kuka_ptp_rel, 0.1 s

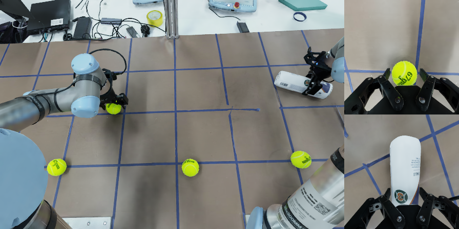R joints 59 -54 89 -126 -89 -98, 641 -605 29, 0 0 -100, 92 -39 0, 87. L joints -86 -116 -109 -44 90 2, 569 279 23, 0 1 -100, 3 -100 -1, 88. Camera 178 -12 791, 41 3 -91, -2 -100 -4

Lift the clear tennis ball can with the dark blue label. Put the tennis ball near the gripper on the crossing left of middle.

R: PTP_REL {A1 -0.05, A2 -0.30, A3 0.06, A4 0.23, A5 0.01, A6 0.29}
R: GRIP(46.3)
L: PTP_REL {A1 0.00, A2 0.22, A3 0.09, A4 -0.24, A5 0.00, A6 0.00}
L: GRIP(46.7)
